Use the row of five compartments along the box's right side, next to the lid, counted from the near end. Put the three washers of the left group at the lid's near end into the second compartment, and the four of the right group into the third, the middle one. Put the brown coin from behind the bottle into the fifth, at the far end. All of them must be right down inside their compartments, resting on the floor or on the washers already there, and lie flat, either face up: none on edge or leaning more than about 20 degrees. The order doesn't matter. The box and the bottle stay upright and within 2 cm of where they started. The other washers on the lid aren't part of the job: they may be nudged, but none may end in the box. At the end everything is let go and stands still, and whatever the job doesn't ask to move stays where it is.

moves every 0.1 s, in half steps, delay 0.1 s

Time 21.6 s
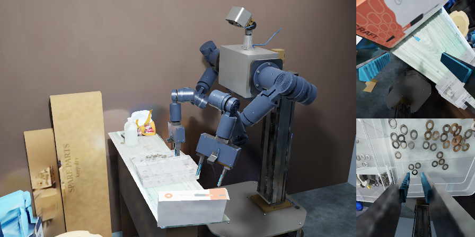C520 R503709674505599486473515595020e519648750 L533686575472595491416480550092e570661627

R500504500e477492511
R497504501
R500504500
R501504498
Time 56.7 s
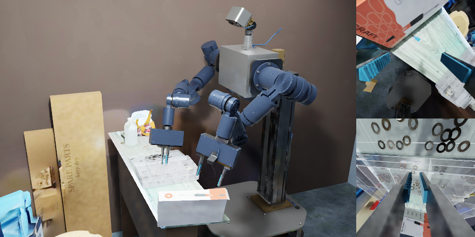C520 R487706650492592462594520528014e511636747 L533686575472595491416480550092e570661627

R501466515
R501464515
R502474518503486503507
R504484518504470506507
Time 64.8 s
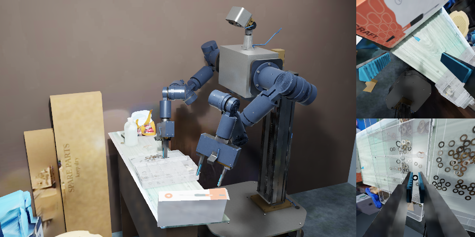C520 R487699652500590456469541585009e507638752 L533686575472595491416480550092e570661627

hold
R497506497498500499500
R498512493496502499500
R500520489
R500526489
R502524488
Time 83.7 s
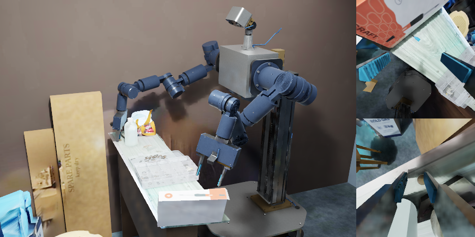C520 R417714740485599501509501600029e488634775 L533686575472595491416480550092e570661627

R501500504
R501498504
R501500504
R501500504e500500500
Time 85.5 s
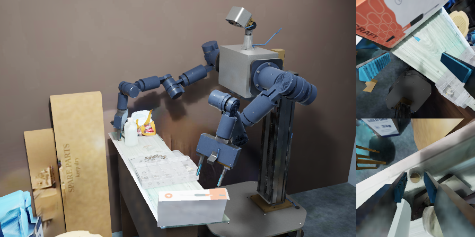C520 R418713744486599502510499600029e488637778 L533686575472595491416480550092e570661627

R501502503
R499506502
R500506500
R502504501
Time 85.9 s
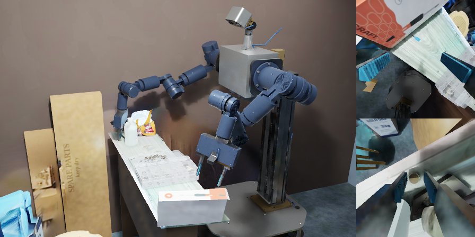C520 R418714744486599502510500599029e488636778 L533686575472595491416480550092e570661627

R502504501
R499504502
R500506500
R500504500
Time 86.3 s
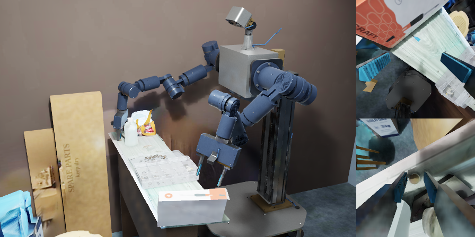C520 R418714744486599502510500599029e488637778 L533686575472595491416480550092e570661627

R502504501
R502506501
R499506502
R499504502
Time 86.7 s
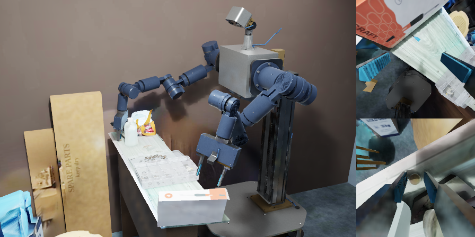C520 R418716744486599502510500599029e489637777 L533686575472595491416480550092e570661627

R500504500
R500506500
R502506501
R500500500
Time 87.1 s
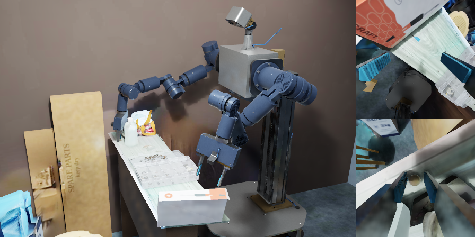C520 R418716744486599502509500600029e489636777 L533686575472595491416480550092e570661627

R500500500
R502500501
R502498501
R503498503
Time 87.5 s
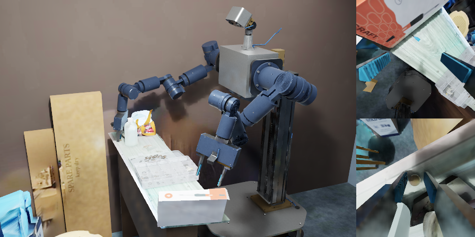C520 R418716744486599502510500599029e489637777 L533686575472595491416480550092e570661627

R501496503
hold
hold
hold
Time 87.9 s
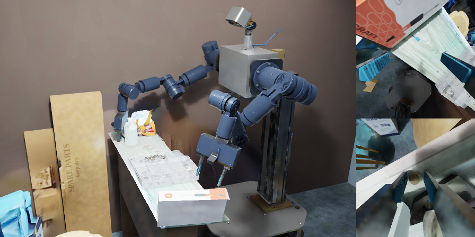C520 R418716744486599502510500600029e489637777 L533686575472595491416480550092e570661627

R500502500
R500504500
R500502500500500500486
R500502500500500500486
R500502500500500500495
hold
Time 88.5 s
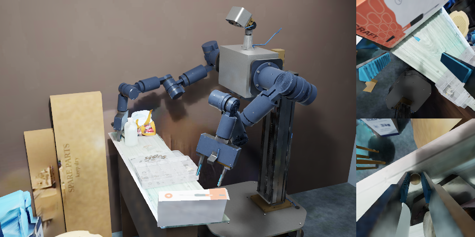C520 R418716744486599502510500600019e488637778 L533686575472595491416480550092e570661627

hold
R500500500500500500506
hold
R499486502
R497472501
R497442501
R500416500
R498410499499500502500
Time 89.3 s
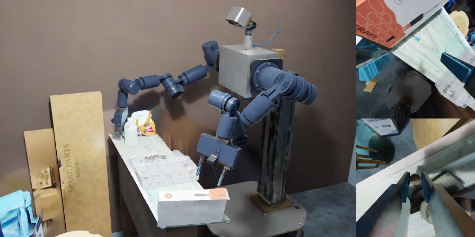C520 R419705744487599502510499600019e487635780 L533686575472595491416480550092e570661627

R498410499499500504500
R502416482497500509500
R505422462493500512500
R508430448493498512500
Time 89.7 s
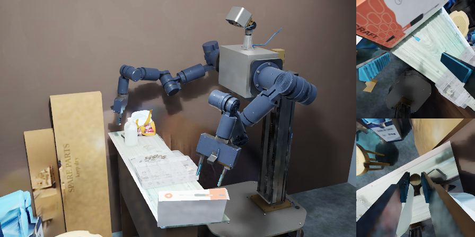C520 R419687740481598499510503599019e485632781 L533686575472595491416480550092e570661627

R508436437493500514500
R510440431489500517500
R511444429489498519500e515512469
R506470460494500511500e513510477
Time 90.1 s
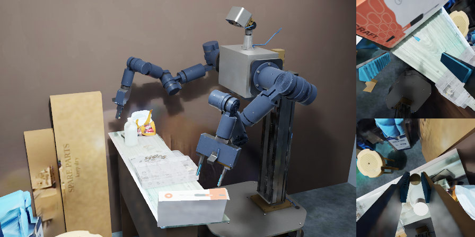C520 R420672726468594492509511599019e486631778 L533686575472595491416480550092e570661627

R503494491
hold
hold
hold
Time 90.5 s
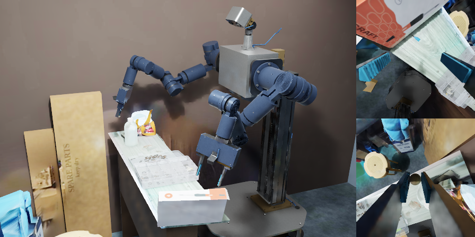C520 R421672724467594491509512599019e487632775 L533686575472595491416480550092e570661627

hold
R510508484502492501500e503504497
R540526442504474501500e514514486
R586552393506454502500e525526473
R633576356506436500500e536532464
R680594344506424496500e545536459
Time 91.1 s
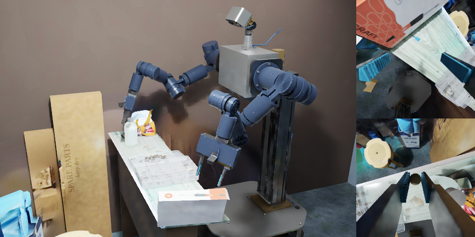C520 R438682703470594485476508597019e492637770 L533686575472595491416480550092e570661627

R718602351505422491500e550538456
R738598376504424489500e554536458
R731582409502430488500e549532465
R689562443500446487500e540522472
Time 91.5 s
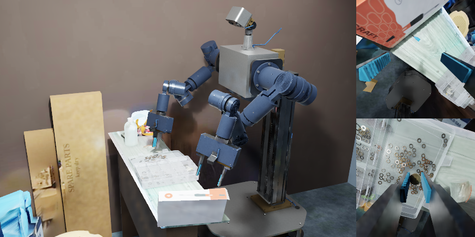C520 R487703676489596475427509568019e501643762 L533686575472595491416480550092e570661627

R616536472501470492500e525514484
R544512490501490496500e511504493
R507502498
hold
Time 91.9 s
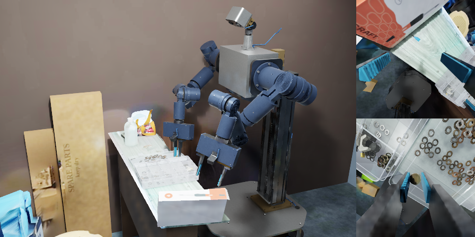C520 R502707672496597475419512558019e506646759 L533686575472595491416480550092e570661627

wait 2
R501506498
R503514499
R503516499499498502500
R501516498
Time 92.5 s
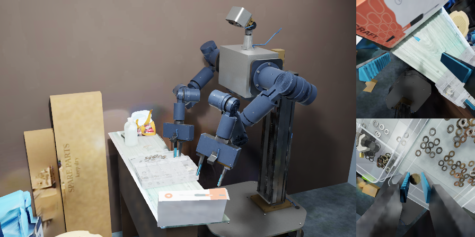C520 R503709671496596474419512557019e506646759 L533686575472595491416480550092e570661627

R500508500500500500514
R500502500500500500507
hold
hold
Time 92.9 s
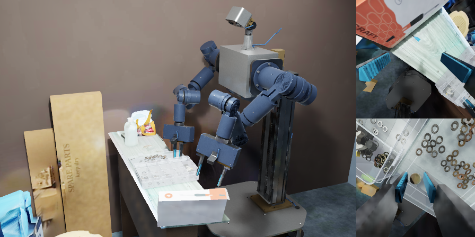C520 R503710671496596474419512557027e507647759 L533686575472595491416480550092e570661627

hold
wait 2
R499492502
R499486502
R498470506
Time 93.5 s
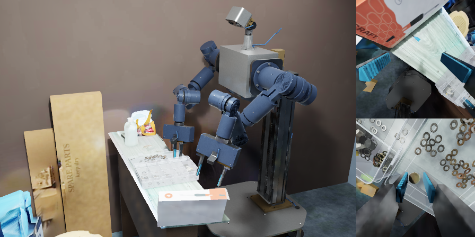C520 R502710672496597475419511557027e506646759 L533686575472595491416480550092e570661627

R499454508
R494446521509500499500
R489444536520502497500e497466473
R482438555522502497500e492470482
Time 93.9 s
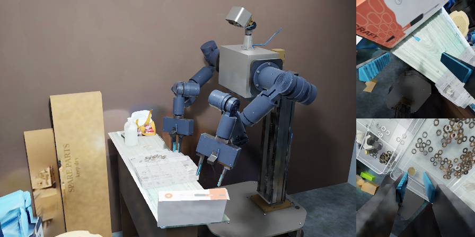C520 R501699677497598482419508558027e503641759 L533686575472595491416480550092e570661627

R481434572520500497500
R475434582522500497500
R473434586522502497500
R474432584511502498500
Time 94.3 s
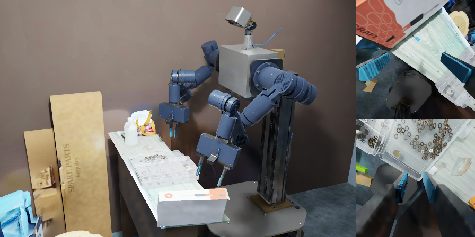C520 R496684694499600499420500560027e499636759 L533686575472595491416480550092e570661627

R472432583e477506534
R473438580e480508533
R478442573
R488468540
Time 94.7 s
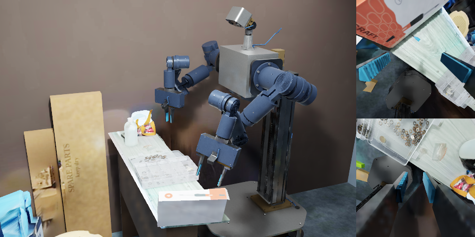C520 R491670712500600500420500560026e494634764 L533686575472595491416480550092e570661627

R495492507
R500500500
hold
hold
L500490500500500500460
